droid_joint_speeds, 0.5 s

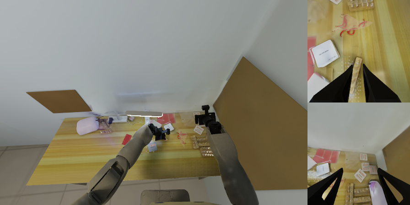R joints 5 -9 0 98 0 -39 0, 609 -288 276, 82 -8 -57, 2 -99 16, 89. L joints 23 14 -44 -53 -21 1 56, 532 -5 57, -4 -58 -82, -100 7 -1, 26. Torso joints -65. Base. Camera 161 61 978, 64 2 -77, -1 -100 -4

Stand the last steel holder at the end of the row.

[0.00, 0.00, 0.00, 0.00, 0.00, 0.00, 0.00, 0.01, 0.04, -0.09, -0.02, 0.20, -0.02, -0.08, -0.07, 0.69, 0.000, 0.000, 0.000, 0.000]
